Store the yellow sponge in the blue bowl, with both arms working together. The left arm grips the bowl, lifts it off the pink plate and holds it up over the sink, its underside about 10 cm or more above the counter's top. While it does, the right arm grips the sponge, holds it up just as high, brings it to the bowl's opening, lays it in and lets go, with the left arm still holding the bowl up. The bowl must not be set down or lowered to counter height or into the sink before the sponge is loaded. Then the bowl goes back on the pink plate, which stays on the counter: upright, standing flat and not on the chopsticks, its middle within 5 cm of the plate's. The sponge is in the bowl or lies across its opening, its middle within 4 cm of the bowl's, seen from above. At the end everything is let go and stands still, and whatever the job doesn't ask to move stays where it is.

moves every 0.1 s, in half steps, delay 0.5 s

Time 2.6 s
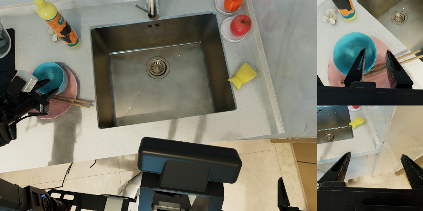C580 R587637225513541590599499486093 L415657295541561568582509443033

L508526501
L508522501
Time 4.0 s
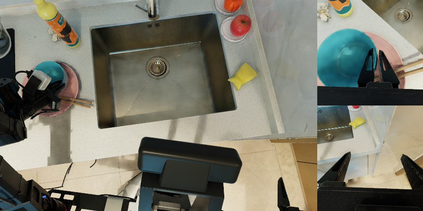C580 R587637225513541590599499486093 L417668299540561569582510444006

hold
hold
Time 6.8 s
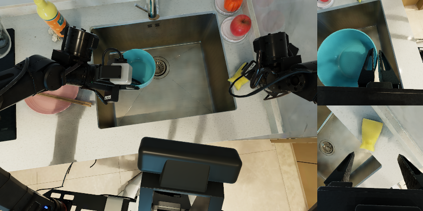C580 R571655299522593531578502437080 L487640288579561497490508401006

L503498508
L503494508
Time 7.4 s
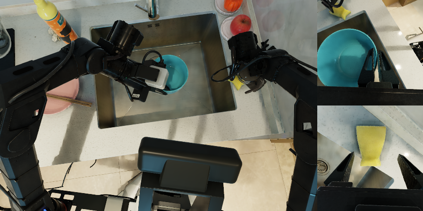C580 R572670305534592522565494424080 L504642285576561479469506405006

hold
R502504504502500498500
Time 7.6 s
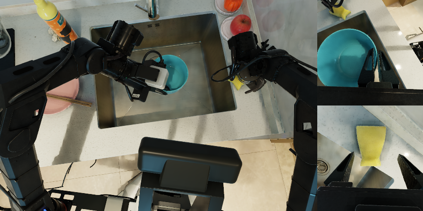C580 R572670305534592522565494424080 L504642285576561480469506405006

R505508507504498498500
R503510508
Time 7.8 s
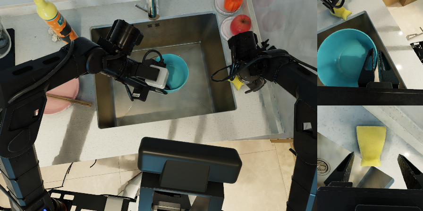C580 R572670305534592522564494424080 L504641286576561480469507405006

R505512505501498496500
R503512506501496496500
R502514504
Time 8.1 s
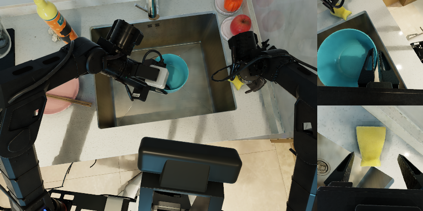C580 R572670305534591522564494424080 L504641286576561480469507405006

R504516503501498496500
R505516505
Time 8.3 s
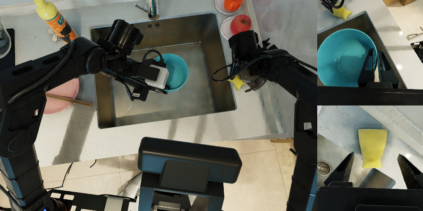C580 R573670306534591524564496423080 L504641286576561480469508405006

R502516504
R504516503
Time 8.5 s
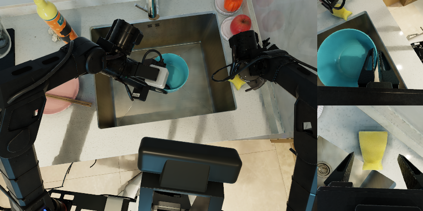C580 R573670307535590525565496424080 L504641286577561480469508405006

R506516503500498500500
R504514503
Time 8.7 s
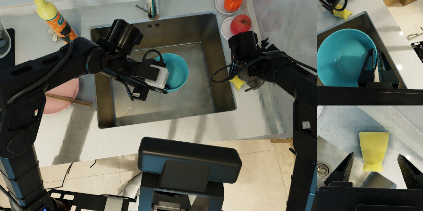C580 R573671308536590526565496424080 L504641286577561480469508405006

R504514501
R504516501
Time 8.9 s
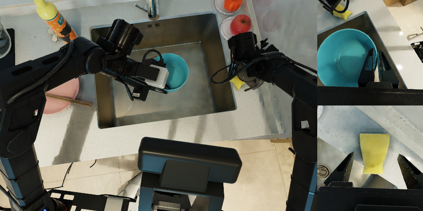C580 R574672308537589526565495424080 L504641286577561480469508405006

R504516501
R504516501
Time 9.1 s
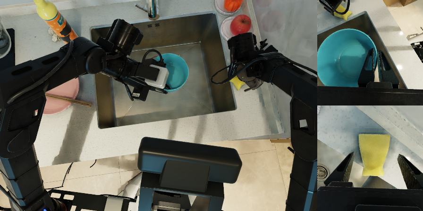C580 R574674309537589526565495424080 L504641286577561480469508405006

R504518501
R504512501
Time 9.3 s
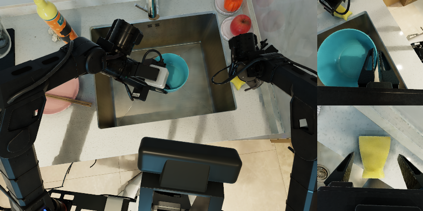C580 R575675309537589527565496424080 L504641286577561480469508405006

R504512499
R502512502
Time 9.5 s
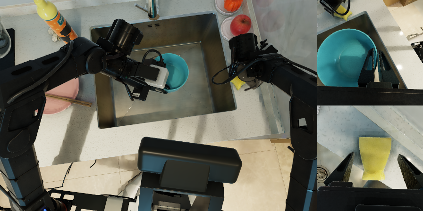C580 R575676310537589527565496424080 L504641286577561480469508405006

R504516501
R504516501
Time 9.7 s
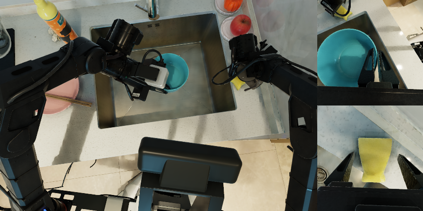C580 R576677310537589527565496424080 L504641286577561480469508405006

R502508502500498500460
R500506498498498498460
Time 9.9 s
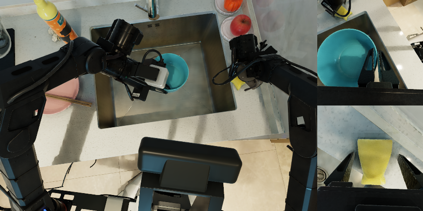C580 R576678310537589527565496424080 L504641286577561480469508405006

R501506496498498498460
R499506496498498500472
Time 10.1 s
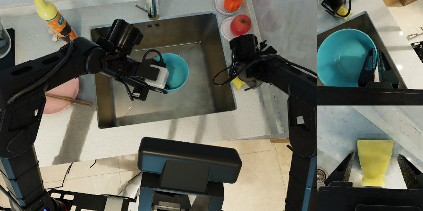C580 R577679311537589527565496424080 L504641286577561480469508405006

R499506496498498500472
R499506496498500500472
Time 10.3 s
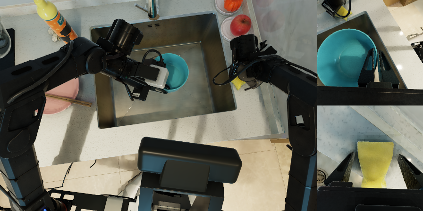C580 R577679311537589527565496424073 L504641286577561480469508405006

R499504496
R500504498
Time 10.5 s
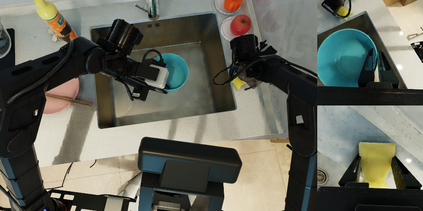C580 R577679311537589528566496425051 L504641286577561480469508405006

R500504498
R500504498
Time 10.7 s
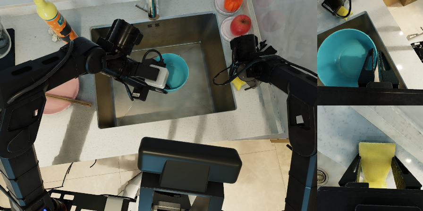C580 R577679311537589528566496425051 L504641286577561480469508405006

R500504498
hold
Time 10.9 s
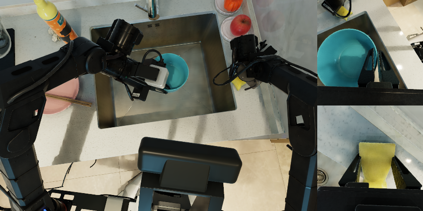C580 R577679311537589528566496425051 L504641286577561480469508405006

R500500500
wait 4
R493484495
R485468492
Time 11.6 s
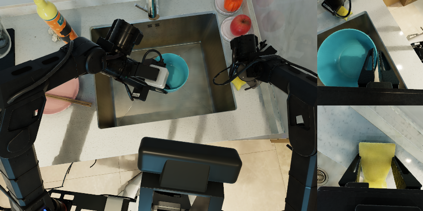C580 R577679311537589528566496425051 L504641286577561480469508405006

R477434491508488501490
R469404498519476504490
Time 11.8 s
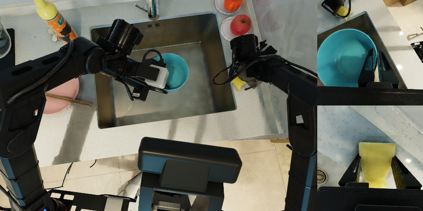C580 R577679311537589527566496425051 L504641286577561480469508405006

R472382506529466508490
R477382511536460510490
R483388506536458510490
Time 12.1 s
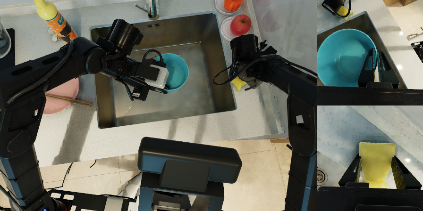C580 R577679310537589526566494425051 L504641286577561480469508405006

R482388502534456510490
R482390502534456510490
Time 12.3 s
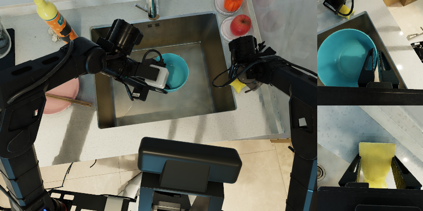C580 R575675308535589528570495429051 L504641286577561480469508405006

R482392504535458508490
R476400503535460508490
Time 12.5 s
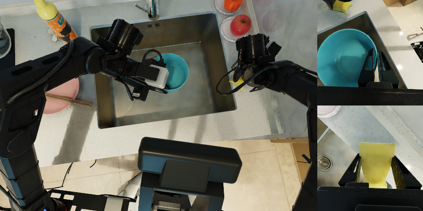C580 R572662309526586544582505442051 L504641286577561480469508405006

R468408500534460510490
R457418497534458510490
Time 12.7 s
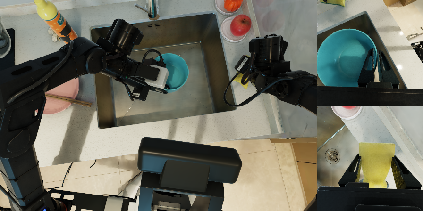C580 R569655309517583553588512454051 L504641286577561480469508405006

R451424496533458508490
R441436494533458508490
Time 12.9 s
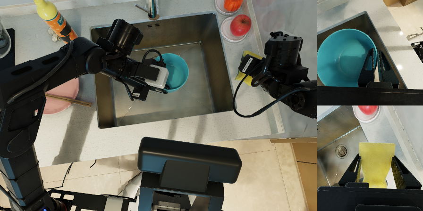C580 R567645309503578563594519472051 L504641286577561480469508405006

R432444493533458508490
R418456488532456510490
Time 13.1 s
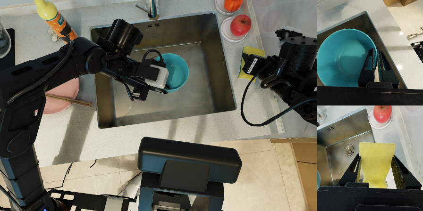C580 R563637309490571570596524489051 L504641286577561480469508405006

R411462485532456510490
R407466486534456510490
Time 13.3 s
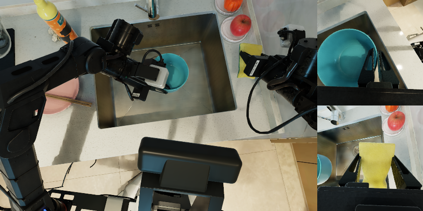C580 R558631309476563574596527507051 L504641286577561480469508405006

R405472486531456508490
R403476486531456508490
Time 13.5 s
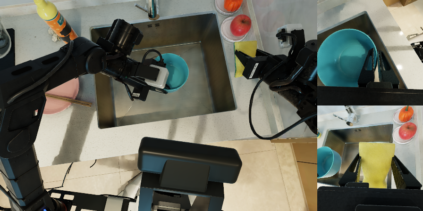C580 R552626308463554576593528525051 L504641286577561480469508405006

R403476486532456510490
R405480486532456510490
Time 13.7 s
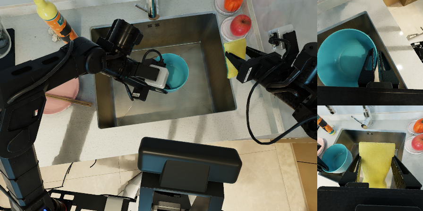C580 R544623307449545573586527543051 L504641286577561480469508405006

R406482488532456510490
R427484493525468509490
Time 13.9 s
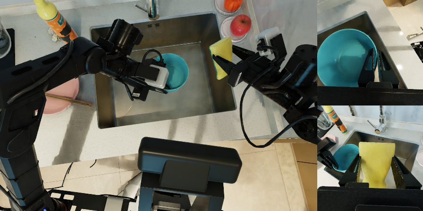C580 R534621305436536568577524559051 L504641286577561480469508405006

R445484497519478508490
R474480501513488506490
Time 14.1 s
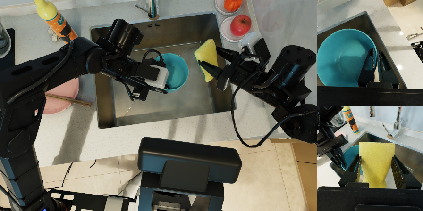C580 R525621303425529559565520573051 L504641286577561480469508405006

R490474503511498505490
R501476504508502503490
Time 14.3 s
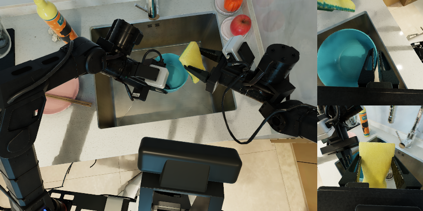C580 R515621301415522548551515585051 L504641286577561480469508405006

R501478504506502501490
R500478502506502501490
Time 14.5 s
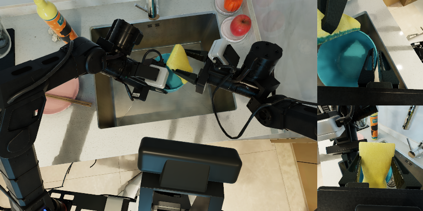C580 R508623300410517539541511590051 L504641286577561480469508405006

R500478502506502501490
R500482502
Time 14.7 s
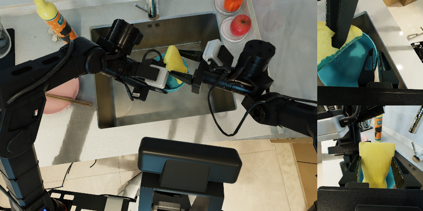C580 R506623300408515536538509592051 L504641286577561480469508405006

R500490502
R500496502
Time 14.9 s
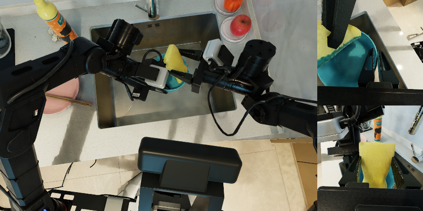C580 R506622300408515536538509592051 L504641286577561480469508405006

hold
hold
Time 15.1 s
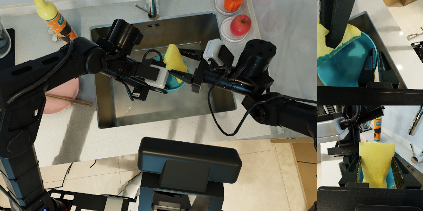C580 R506622300408514537538508592051 L504641286577561480469508405006

R498510500
R498522500
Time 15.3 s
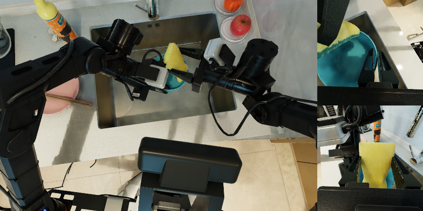C580 R506620300408514537538507592051 L504641286577561480469508405006

R496538501
R498552500
R498540498
R502532500
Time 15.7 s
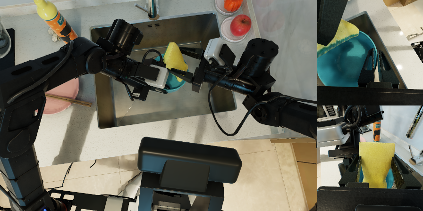C580 R506620300408513537539506592051 L504641286577561480469508405006

R502528500
R502530502
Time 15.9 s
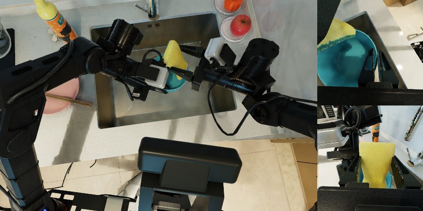C580 R506620301408511538539505592051 L504641286577561480469508405006

R502530500
R502526500
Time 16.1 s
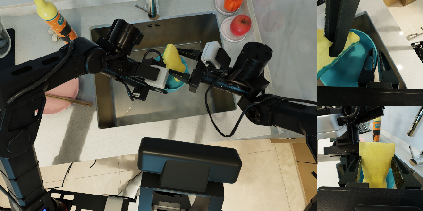C580 R504625301408513537538506592051 L504641286577561480469508405006

R502524500
R502522500
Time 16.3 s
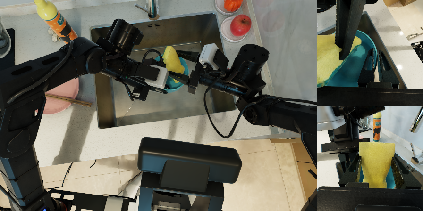C580 R504626301408512538538505592051 L504641286577561480469508405006

R504526499
R504518499498500500518
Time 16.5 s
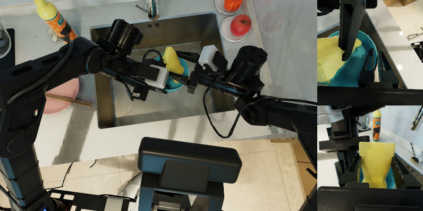C580 R504628301408512538539505592051 L504641286577561480469508405006

R504512499498500500518
R504508499498500500514
